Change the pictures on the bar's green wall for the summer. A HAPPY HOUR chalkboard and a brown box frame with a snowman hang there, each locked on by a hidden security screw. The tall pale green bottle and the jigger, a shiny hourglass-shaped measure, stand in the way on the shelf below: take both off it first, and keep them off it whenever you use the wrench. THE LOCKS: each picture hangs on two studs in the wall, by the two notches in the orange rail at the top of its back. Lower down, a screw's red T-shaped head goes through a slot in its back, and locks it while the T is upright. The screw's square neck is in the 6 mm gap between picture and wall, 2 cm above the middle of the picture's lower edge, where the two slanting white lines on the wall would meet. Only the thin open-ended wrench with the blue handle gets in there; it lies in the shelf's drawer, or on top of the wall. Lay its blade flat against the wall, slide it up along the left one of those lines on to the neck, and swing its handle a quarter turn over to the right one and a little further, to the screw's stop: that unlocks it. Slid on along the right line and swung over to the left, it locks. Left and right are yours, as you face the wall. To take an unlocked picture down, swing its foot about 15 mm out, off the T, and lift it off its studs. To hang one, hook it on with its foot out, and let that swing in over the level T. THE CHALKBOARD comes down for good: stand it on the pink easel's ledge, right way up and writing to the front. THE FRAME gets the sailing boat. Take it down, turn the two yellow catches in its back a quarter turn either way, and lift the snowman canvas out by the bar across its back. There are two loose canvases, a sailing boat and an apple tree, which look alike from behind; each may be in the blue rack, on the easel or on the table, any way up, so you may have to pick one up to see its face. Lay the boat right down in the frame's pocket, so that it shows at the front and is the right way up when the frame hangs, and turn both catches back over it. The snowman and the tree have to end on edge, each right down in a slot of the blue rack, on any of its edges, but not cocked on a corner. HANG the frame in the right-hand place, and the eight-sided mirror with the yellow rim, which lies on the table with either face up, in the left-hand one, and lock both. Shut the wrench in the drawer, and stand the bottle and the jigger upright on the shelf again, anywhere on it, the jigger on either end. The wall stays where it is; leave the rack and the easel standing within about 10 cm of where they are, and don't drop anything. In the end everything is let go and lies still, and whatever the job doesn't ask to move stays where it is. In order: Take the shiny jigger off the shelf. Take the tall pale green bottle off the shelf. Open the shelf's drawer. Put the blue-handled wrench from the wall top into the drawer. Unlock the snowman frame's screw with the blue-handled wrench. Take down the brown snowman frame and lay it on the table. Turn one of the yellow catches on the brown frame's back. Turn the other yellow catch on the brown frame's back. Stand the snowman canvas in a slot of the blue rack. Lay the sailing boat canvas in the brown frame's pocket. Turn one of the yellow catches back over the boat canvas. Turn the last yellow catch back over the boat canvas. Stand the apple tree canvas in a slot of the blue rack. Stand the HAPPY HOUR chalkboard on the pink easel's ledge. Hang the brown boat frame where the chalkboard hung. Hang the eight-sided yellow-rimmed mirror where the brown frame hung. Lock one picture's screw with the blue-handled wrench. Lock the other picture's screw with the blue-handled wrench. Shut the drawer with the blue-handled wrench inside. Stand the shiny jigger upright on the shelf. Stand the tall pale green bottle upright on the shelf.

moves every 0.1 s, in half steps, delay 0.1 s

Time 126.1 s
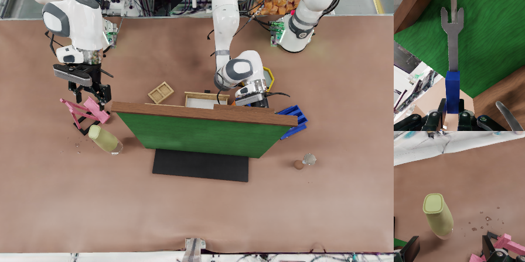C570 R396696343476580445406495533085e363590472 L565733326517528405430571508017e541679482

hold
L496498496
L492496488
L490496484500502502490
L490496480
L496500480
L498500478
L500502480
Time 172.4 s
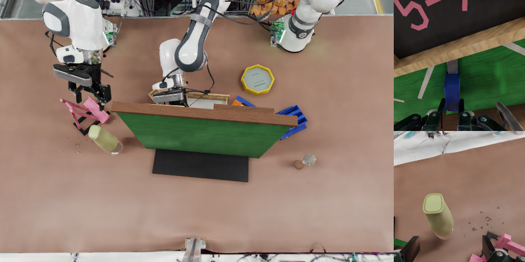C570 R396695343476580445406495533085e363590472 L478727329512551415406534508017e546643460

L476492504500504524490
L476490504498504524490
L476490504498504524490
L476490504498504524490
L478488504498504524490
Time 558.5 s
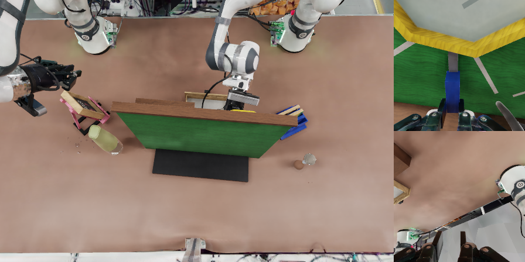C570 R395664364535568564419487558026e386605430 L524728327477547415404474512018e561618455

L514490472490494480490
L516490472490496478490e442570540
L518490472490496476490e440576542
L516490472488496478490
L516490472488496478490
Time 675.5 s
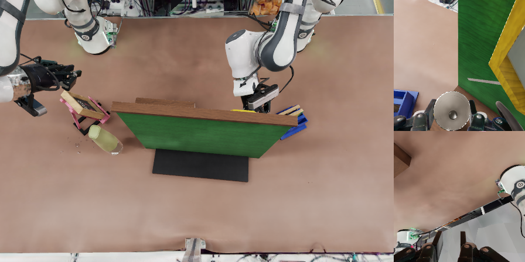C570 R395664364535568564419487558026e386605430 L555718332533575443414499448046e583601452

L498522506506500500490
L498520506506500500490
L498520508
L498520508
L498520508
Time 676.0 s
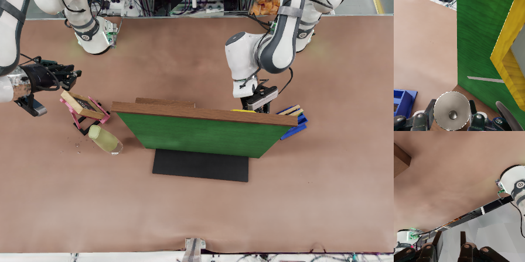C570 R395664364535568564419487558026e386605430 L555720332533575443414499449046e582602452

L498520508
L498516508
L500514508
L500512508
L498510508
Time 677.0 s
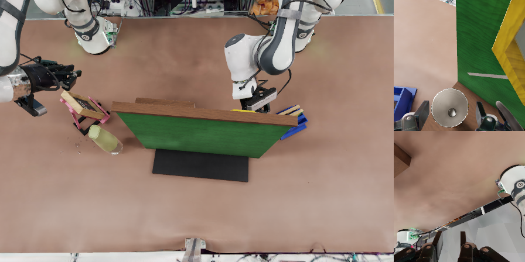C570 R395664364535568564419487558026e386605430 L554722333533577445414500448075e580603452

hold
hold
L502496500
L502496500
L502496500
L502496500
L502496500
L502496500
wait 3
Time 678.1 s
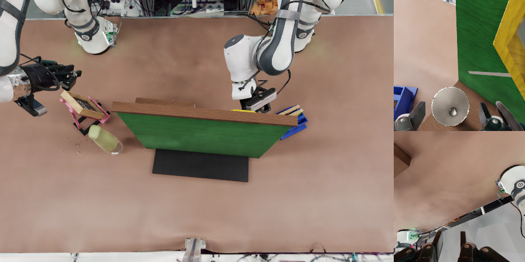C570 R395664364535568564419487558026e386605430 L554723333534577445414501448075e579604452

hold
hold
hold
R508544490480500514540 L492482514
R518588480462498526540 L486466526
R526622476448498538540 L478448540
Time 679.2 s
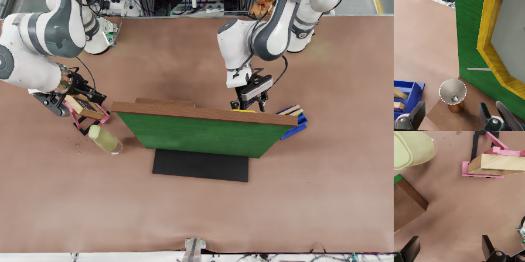C570 R405693357510596526422492562085e398603456 L549709341536576446415503448075e593598455

R490592446424502562500 L532422544514514512500
R490574442420502564500 L556424542524518516500
R490550442418502566500 L582428542534526520500
R492536442418502566500 L596430541540532524500
R494516446420502564500 L604426537542534526500
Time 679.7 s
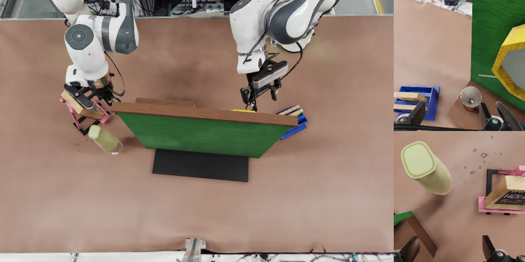C570 R409708350484598489423495564085e414614474 L559696344533581452412509454075e619593450

R494502450422502560500 L602418535538534528500
R492488454426502556500 L600412533532534526500
R494480456430502552500 L596410535530532522500
R480488442436502546500 L558436532518522518500
R466500428442500542500 L522460524508514512500
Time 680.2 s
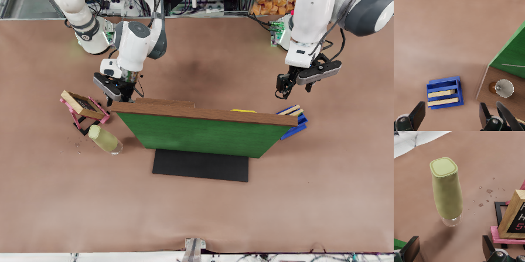C570 R413713344457577454425498566085e430640490 L582682348516595472404508474075e659603446

R462498438458500532500 L494480514500506506500
R464490452470500522500 L482490512
R474480466482500512500 L480494510
R488476476488498506500e506530498 L482494508
R496480484490498504500 L488496504
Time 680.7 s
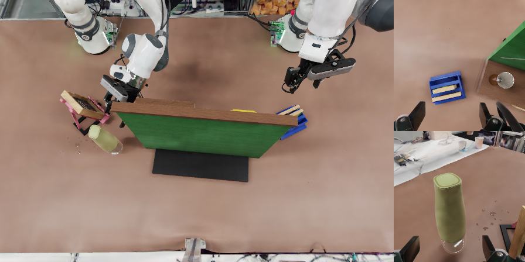C570 R409716337446560441426498567085e435659493 L584679350510596474402505479075e667607448

R498480486492498502500 L494498500
R496484488492500502500
R494486490494500504500
R492490494496500504500 L502500496
R494494496 L502500496
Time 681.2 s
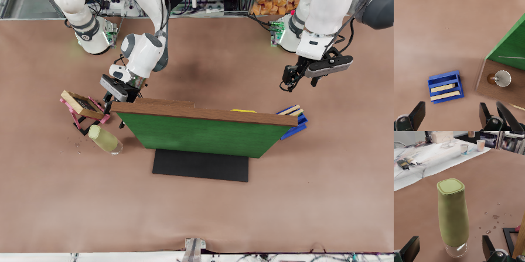C570 R409713336446558439425500566085e435660493 L583678351510596473402504478075e667607448

R496498498 L502500496
L502500496
L502500496
L502500496
R504502502 L502498496
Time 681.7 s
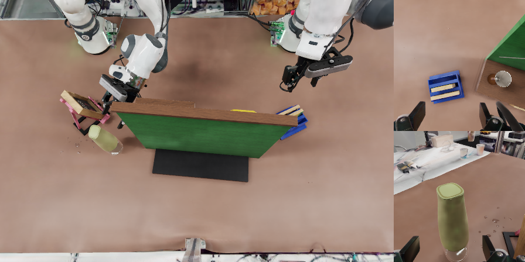C570 R408713335445557438425500566085e435662493 L583678351511596473403505478075e667607448

R504504504 L502498496
R504504504 L502498496
R504504504 L502498496
R504504504 L502498496
R504504504 L500498496
R504504504
R502504502
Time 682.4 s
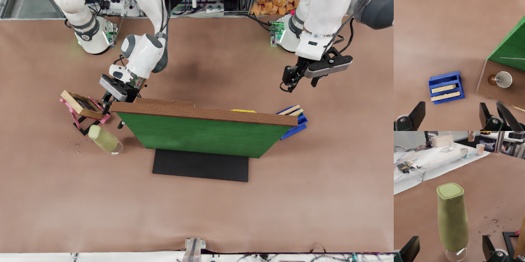C570 R409713335445557438425500566085e435662493 L583678351511596473403505478075e666607448

R502504502
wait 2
R494512492
R486520484
R480528474
R474530464
R472532458
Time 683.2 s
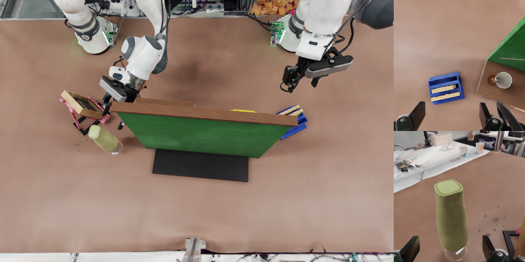C570 R407715334445557439425500567085e436662492 L583678351511596473403505478075e666607448

R476532456
R486522464e508486456
R496512474e506484468
R502506484
R506502492
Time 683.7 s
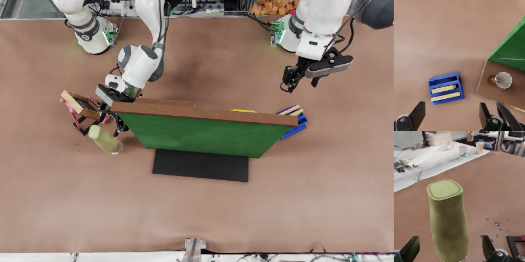C570 R403719329445556439426500567085e438663486 L583678351511596473403505478075e666607448

R502506490
R496512484
R488516480
R484518478
R482518476
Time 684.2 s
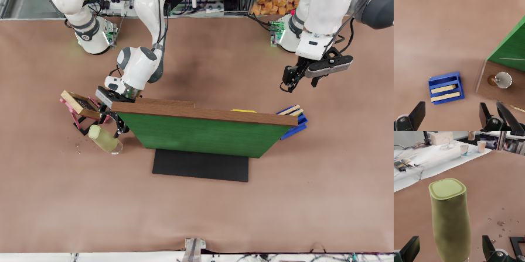C570 R402721327445557438425500566085e438663483 L583678351511596473403505478075e666607448

R482518476
R484518478
R486518478
R486518480
R488518480
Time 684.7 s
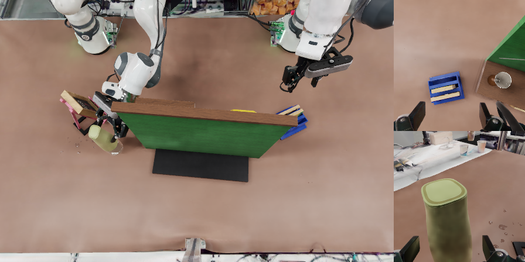C570 R399724324445556439425499566085e439663478 L583678351511596473403505478075e666606448

R492514484e500484474
R492514486e500484474
R492514486
R492512488
R492512488
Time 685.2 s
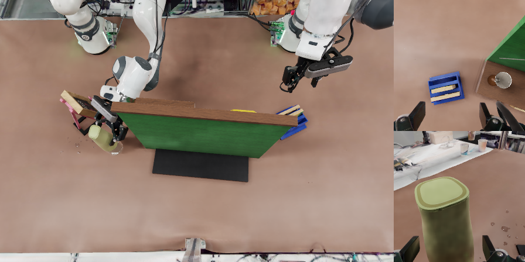C570 R397726322445557438425500566085e439663475 L583678351511596473403505478075e666606448

R492510488
R494508490
R496504492
R498502496
R500502496
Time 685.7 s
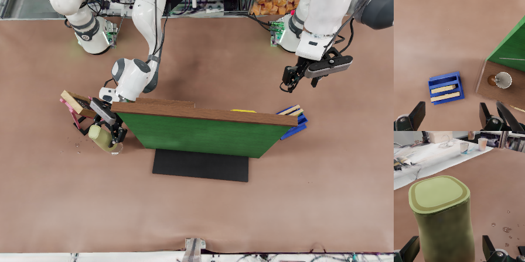C570 R396727320445557438425500566085e439662473 L583678351511596473403505478075e666606448

R500502498502500502460
R498502498502500502460
R498502498502500502460
R496502498502500500460
R496502498500500500460
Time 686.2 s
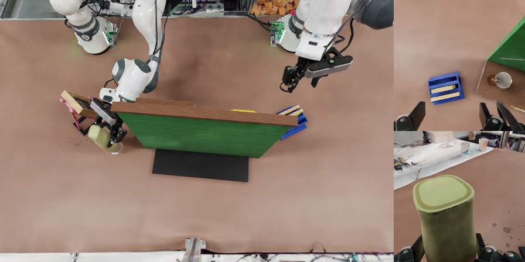C570 R396727320446557438425500566068e439662473 L583678351511596473403505478075e666606448

R496502500500502500460
R496502500500500500460
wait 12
R498480502
R498458502
R498436502
R498414502
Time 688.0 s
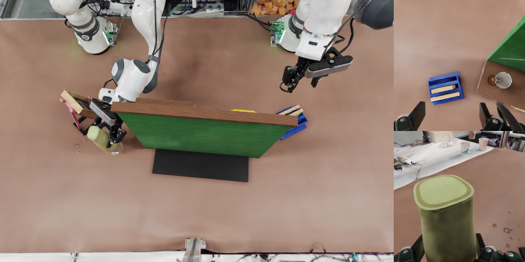C570 R396726319446557439425500566068e439660472 L583678351511596473403505478075e666606448

R498420504
R500438510
R504458514
R504468516
R502470514
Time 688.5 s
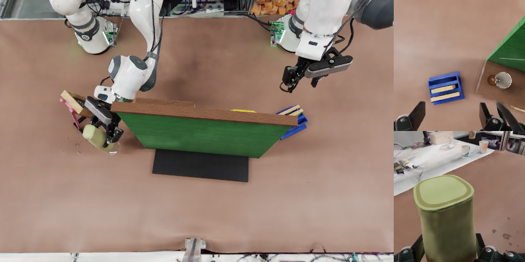C570 R396720318446558439425500566068e438657472 L583678351511596473403505478075e666606448

R502468514
R502470512
R500476508
R498488504
R496496500
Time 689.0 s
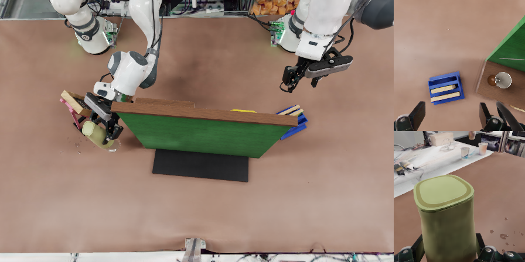C570 R396717320446558439425500566068e438656475 L583678351511596473403505478075e666606448

R496502496
R498502494
R500502494
R500502494
R500502494
R500502494
R500502494
R500502494
R502502494
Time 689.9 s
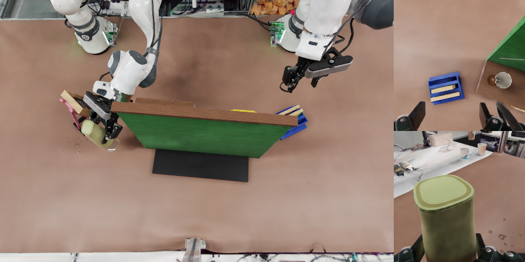C570 R396716321446558439425500566068e438656475 L583678351511596473403505478075e666606448

R504502494
R504500494
R504500494
R504498496
R502498496
hold
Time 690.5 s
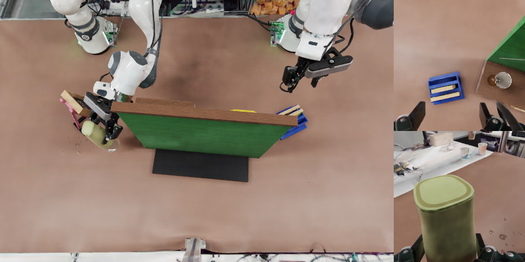C570 R396717320446558439425500566068e438656475 L583678351511596473403505478075e666606448

hold
hold
hold
hold
hold
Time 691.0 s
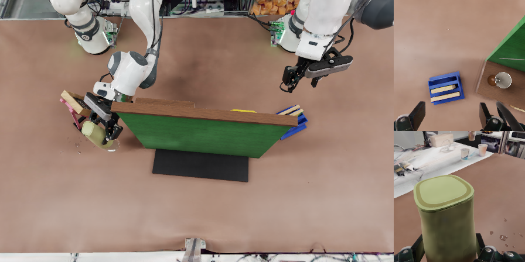C570 R396716320446557439425499566068e438657475 L583678351511596473403505478075e666606448

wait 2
R510490528
R520480554
R524476566
R527468588500500500490
R523466602
R515466600
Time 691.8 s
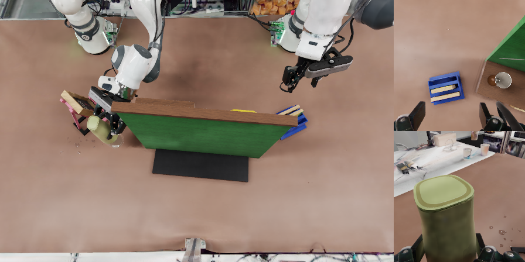C570 R402714326447558438423499564068e437656482 L583678351511596473403505478075e666606448

R517466602498502500490
R517466600
R521464600
R508474576498502502490
R516476570
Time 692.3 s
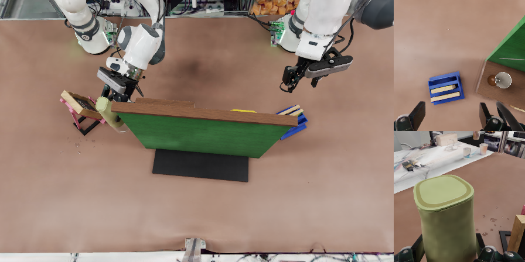C570 R411708343449558436422500562068e431655500 L583678351511596473403505478075e666606448

R522478568498502502490
R530476570500502502490
R546476570500500502490
R558478566500498502490
R554484554
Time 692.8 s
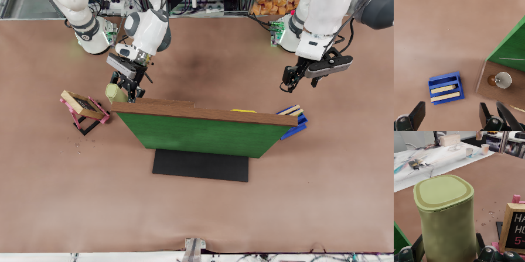C570 R421704353451558435420500560068e426656511 L583678351511596473403505478075e666606448

R560486544500500502490
R564488536500500502490e488496516
R554490526e492494508
R562492524500500502490
R568494524502498500490
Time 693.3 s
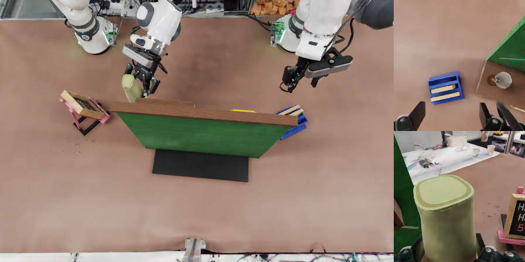C570 R433702358453557432418500557067e423657515 L583678351511596473403505478075e666606448

R564496522
R570496518502498500490
R574496514502498502490
R568498508502498502490
R574500500502498502490e516490472
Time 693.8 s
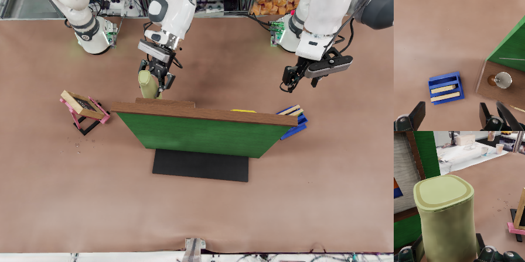C570 R450701362457557430415501553067e424657514 L583678351511596473403505478075e666606448

R578502496502498502490e520490466
R574506494502498500490
R580506494504498500490
R582504494504496500490
R578502494
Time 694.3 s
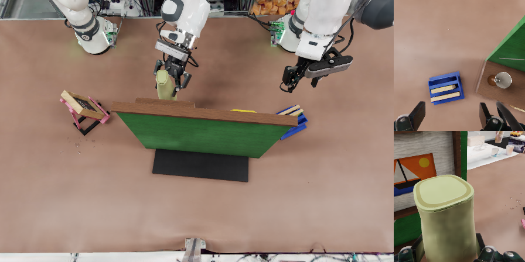C570 R464701360460556428413500549067e427658510 L583678351511596473403505478075e666606448

R582502494504498498490
R586500491504498498490
R580498492504496498490
R582498488502496500490
R586496485502496500490
